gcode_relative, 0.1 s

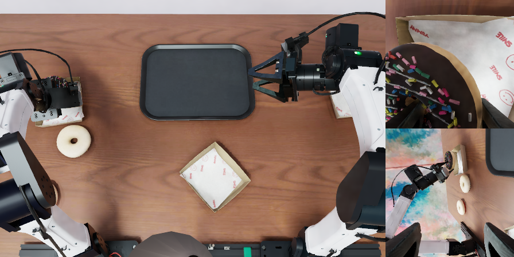R 372 -126 250, 17 92 -34, -7 -33 -94, 55. L 400 401 78, 43 6 -90, -89 -15 -43, 44. Camera 2 21 890, 36 -1 -93, 0 -100 1

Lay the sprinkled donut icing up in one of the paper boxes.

T1 G91 G1 X0.0 Y0.0 Z0.0 A0.0 B0.0 C0.0 S55.2
T2 G91 G1 X0.0 Y0.0 Z0.0 A0.1 B-0.1 C-0.1 S39.0
